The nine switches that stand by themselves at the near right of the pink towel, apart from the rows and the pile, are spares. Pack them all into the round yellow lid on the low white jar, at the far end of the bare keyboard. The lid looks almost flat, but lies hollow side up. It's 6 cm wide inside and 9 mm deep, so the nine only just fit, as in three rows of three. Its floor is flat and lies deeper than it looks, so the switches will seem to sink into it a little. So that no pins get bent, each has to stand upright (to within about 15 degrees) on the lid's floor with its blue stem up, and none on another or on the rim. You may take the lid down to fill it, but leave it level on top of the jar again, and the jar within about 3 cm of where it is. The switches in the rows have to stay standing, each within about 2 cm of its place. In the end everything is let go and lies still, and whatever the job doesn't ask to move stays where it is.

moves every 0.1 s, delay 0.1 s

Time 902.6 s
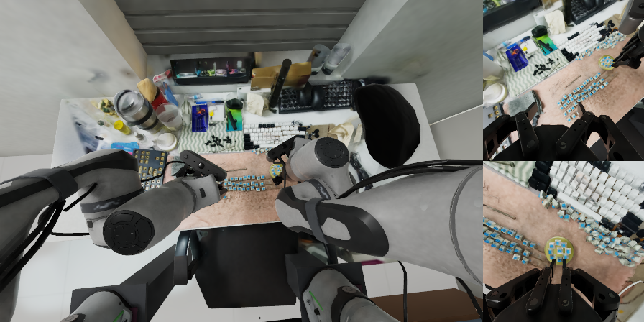C577 R549672275500600500586500552019e567508221 L482651271522591535585500448088e431507197

R517450491 L531504499503503498500
R530451489 L543506501504503497500
R540455487 L549507503505503497500
R547461486499500500507 L551508504506503497500
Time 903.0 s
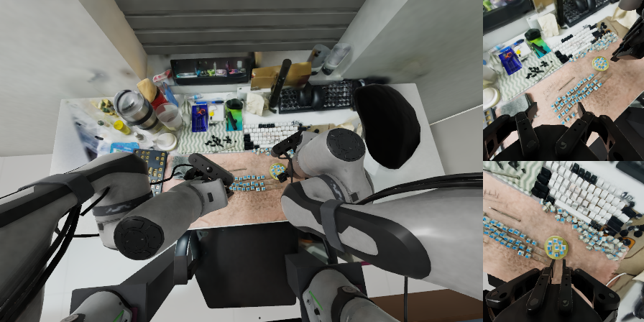C577 R554662277501600500586500552019e571503213 L491652269525590537583499444088e437509195

R548466486499500500507 L552508505506502497500
R547469486499500501506 L552508506506502496500
R535475486 L541506507505501497500
R534475486 L540506507505501496500
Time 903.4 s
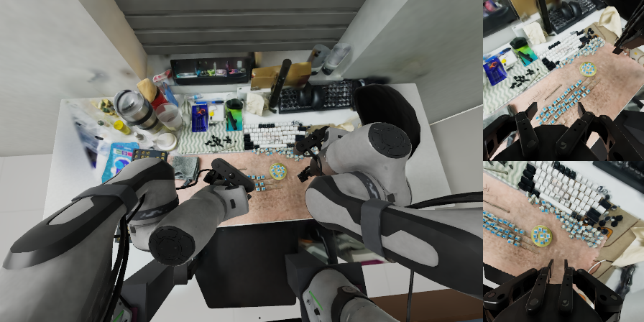C577 R569656276501600500586499552026e576499206 L505654269529587539580500440088e447514192

R535475486 L542505508505501496500
R539474486 L547505507505501496500
R532476487 L541504506504500496500
R533476487 L544505506505500496500
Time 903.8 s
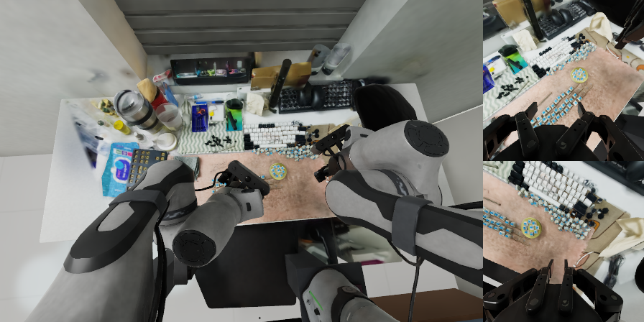C577 R581652276501600500586499552027e580498202 L516656269533585542578500438088e455520190

R534476487 L546506506505501495500
R536475487 L548507507505501495500
R527478488 L538506506504500496500
R519480489 L534509509503499497500
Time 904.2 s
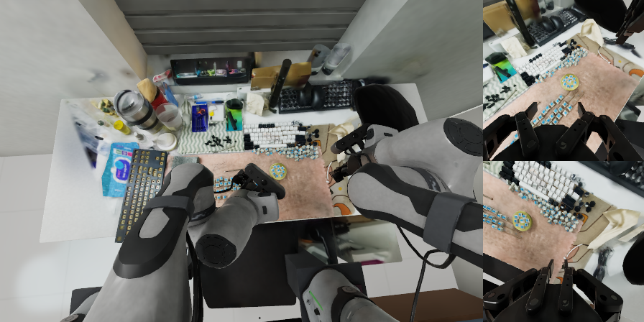C577 R592648275500600500586500551027e582497198 L527658269537582544576501435088e461525188

R512483490 L530510510502498498500
R509484490 L528510511501498498500
R509485490 L526510510500497498500
R508486491 L522509509500497498500
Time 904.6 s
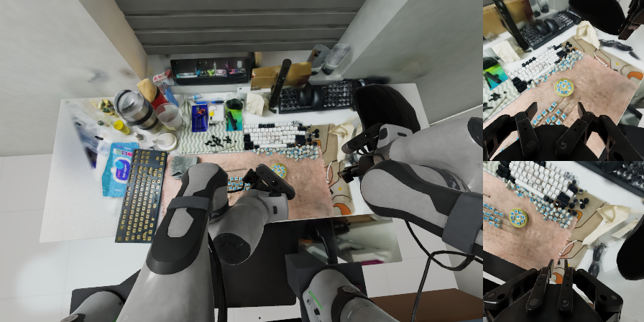C577 R596647275500600500586500551027e584496196 L534661270538581545575501434088e465530187

R505487491 L517509510500497499500
R502487492 L513508511500496499500
R500488492 L511508511499496499500
R499488492 L511508510499496499500
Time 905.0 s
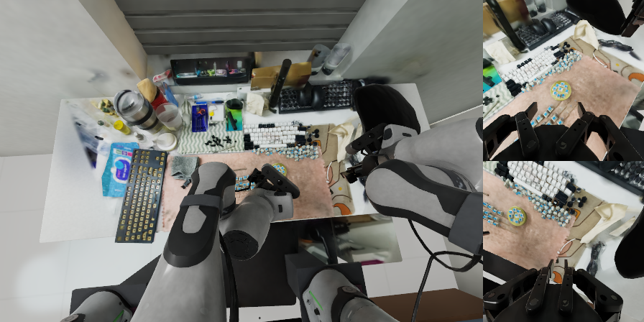C577 R597646275500600500586500551027e584496195 L537663271538581545575501434088e467533188

R499488492 L511507510499496499500
R499488492 L510506509499497499500
R499489494 L509504508499497499500
R499492496 L507502507499497499500e503507502
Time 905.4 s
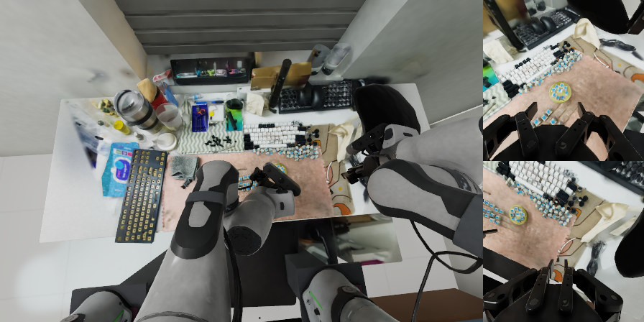C577 R597644274500600499585500552027e584496194 L539665272538581545575501434088e467535190

R499496496 L506500506500497499500e503505500
R498500496 L505499506500497499500
R498502497 L504498507501497499500
R499502499 L503498506500497499500
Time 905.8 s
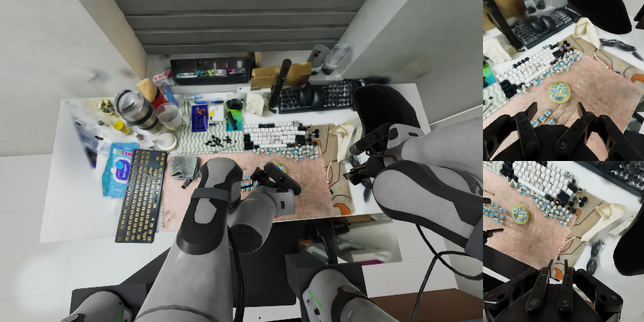C577 R597643272500600499585501552027e584495191 L540666273538581545576500435088e468536191

R499502501 L503498505
R500501502 L502499503
R500501502
R500501502
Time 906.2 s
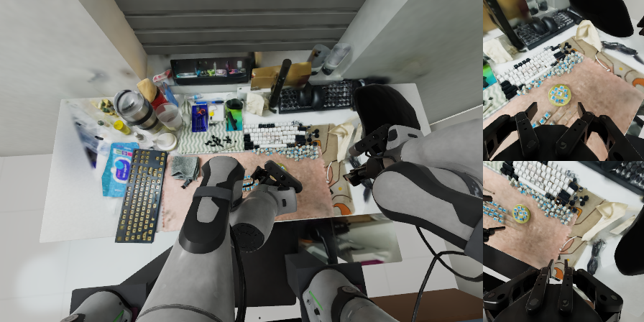C577 R597643272500600499585501552027e584495191 L540665274538580545577499437088e468537191

R500501502
R500501502
R500501502
R500501502
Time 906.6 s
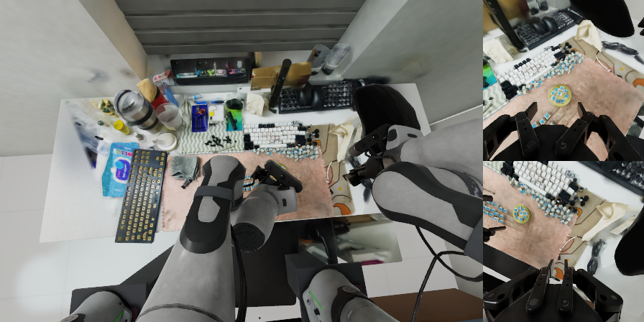C577 R597643272500600499585501552027e584495191 L540665274538581546577499437088e468537191

R500501502
R501501502
R501501502
R501501502
R501501502
R500501502
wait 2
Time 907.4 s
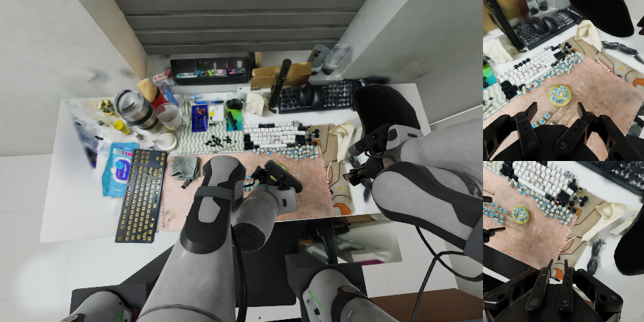C577 R597643273500600499586500552027e584495191 L540665274538581546577500437088e468537191

hold
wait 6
L502506502
L505512506
L510520510
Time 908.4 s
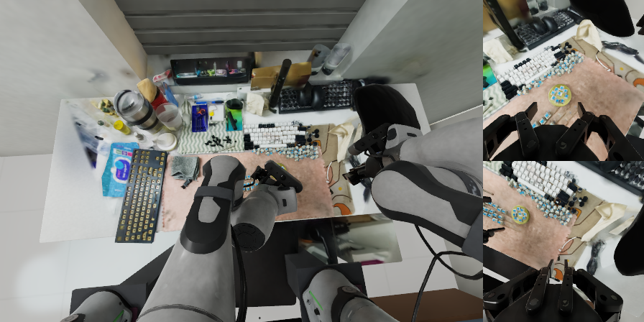C577 R597643273500600499586500552027e584495191 L540666274537581546577500437088e468538191

L515526514
L517528516
L518528516
L517524516
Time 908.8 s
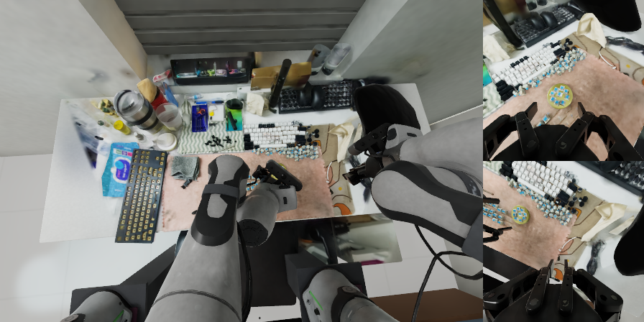C577 R597643273500600499586500552027e584495191 L542673276536581546577502436088e470543193

L516520515
L515515513
L514513512
L512509509
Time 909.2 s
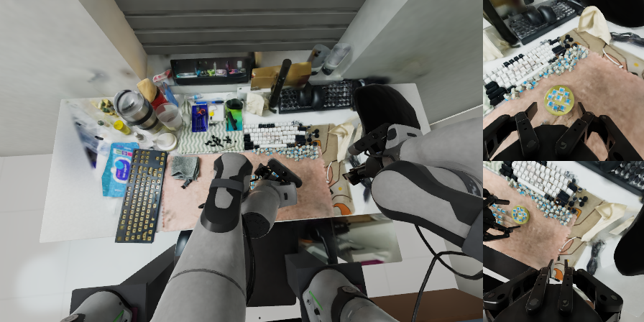C577 R597643273500600499586500552027e584495191 L544677279536581546577502436088e471548196

L510506507
L508504506
L507503505
L506503505
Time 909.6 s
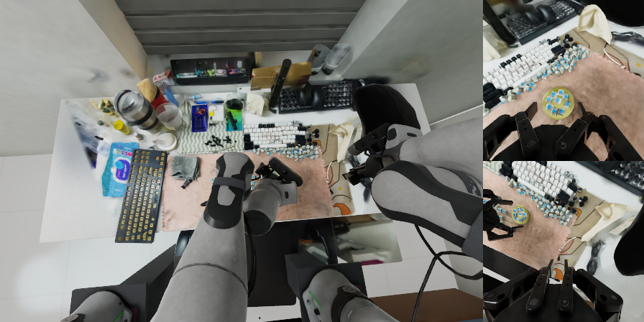C577 R597643273500600499586500552027e584495191 L545678280537581546577501436088e471550197

L505503505
L503502504500500499460
L502501502500500500460
L502500500501500500460
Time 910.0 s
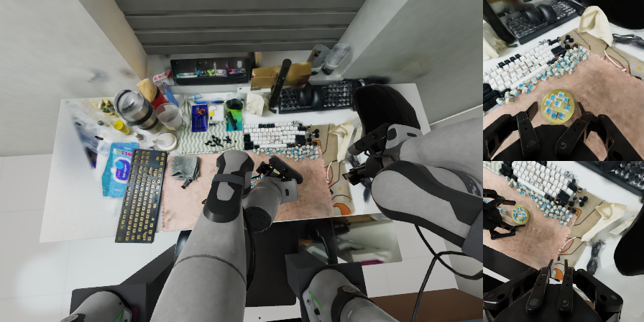C577 R597643273500600499586500552027e584495191 L546679281538581546578499437077e471551199

L501500498501501500460
L500500498501501501460
L499500498501501501460
L499500498501501501460
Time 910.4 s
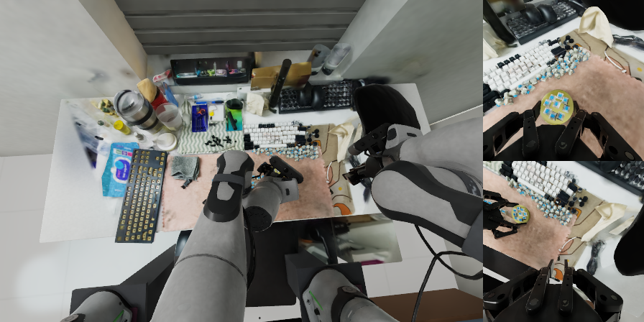C577 R597643273500600499586500552027e584495191 L547679281538580546578499437071e471551199

L499500498
L498500499
L498500499
L497500500
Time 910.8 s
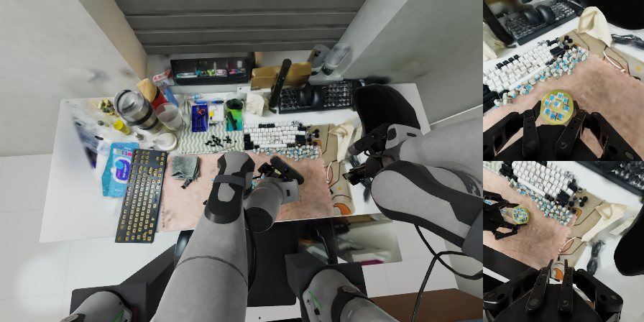C577 R597643273500600499586500552027e584495191 L547679281538580546577500436071e471551198

L497494500
L497488499
L496477500
L495466500499498500490
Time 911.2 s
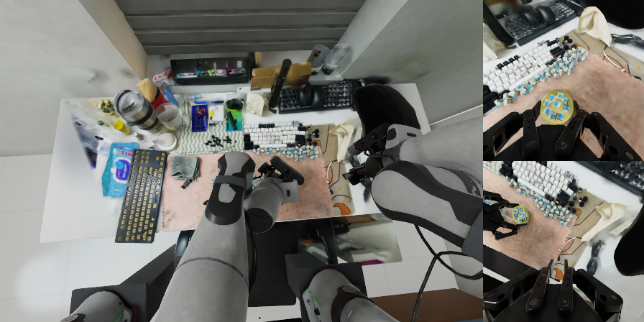C577 R597643273500600499586500552027e584495191 L547679281538580546577500436071e471550197

L483458501499493500490
L470454501499488501490
L457463500499484501490
L449474498498482500490
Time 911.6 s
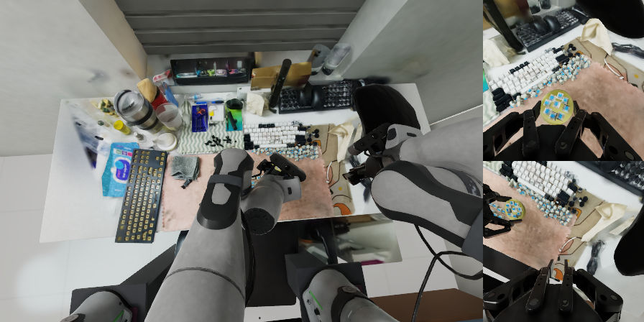C577 R597643273500600499586500552027e584495191 L543669284534579550581501442071e470544195

L450485495498483500490
L448491495497482499490
L447493497497482499490
L451492497497483498490
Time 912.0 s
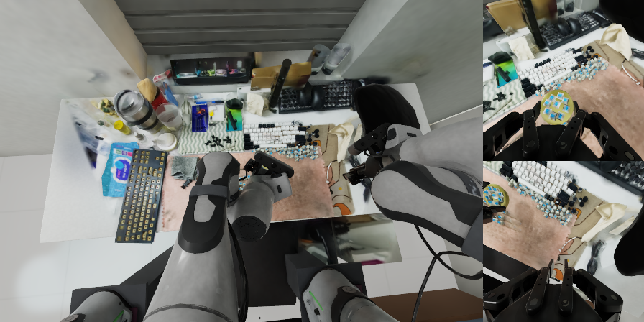C577 R597643273500600499586500552027e584495191 L529667285525580555590503456071e470539188

L451491498498483498490
L451491497498482497490
L454492496498483497490
L453493495498483497490
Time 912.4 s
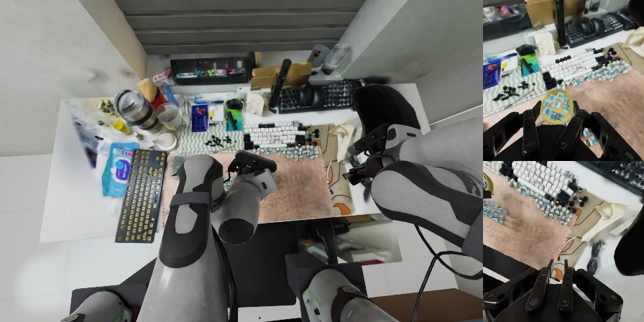C577 R597643273500600499586500552027e584495191 L515666288516579559595503470071e470537184

L452493495497483498490
L454494495497484498490
L452494496497483498490
L450494496498482498490
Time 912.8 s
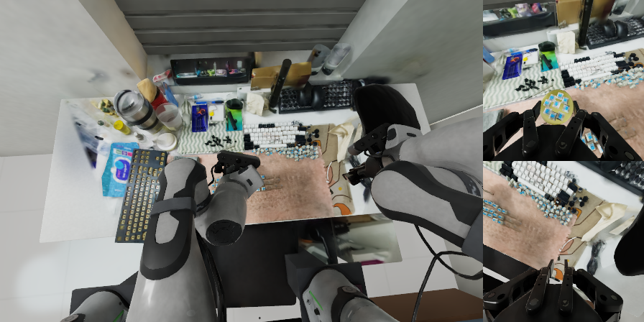C577 R597643273500600499586501552027e584495191 L502665289508579560599502484071e470536181

L453495495498483498490
L453496494498482498490
L452497494497482498490
L455497494497483498490
